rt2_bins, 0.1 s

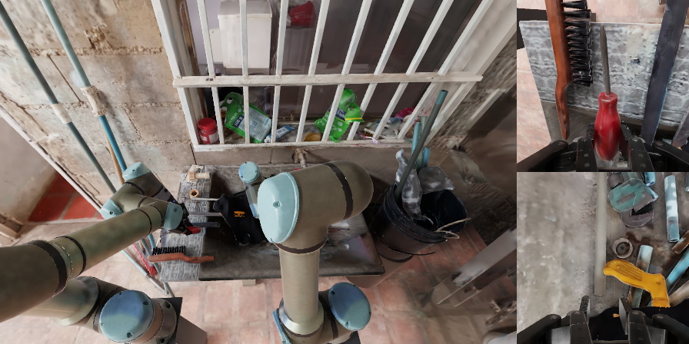R 514 -94 320, 35 -20 -92, -93 1 -36, 37. L 308 213 375, -22 -40 -89, 97 0 -24, 30. Camera -116 -37 1223, 64 -3 -77, -4 -100 1

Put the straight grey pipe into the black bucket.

0 129 128 124 128 128 128 150 128 128 128 128 128 128 254
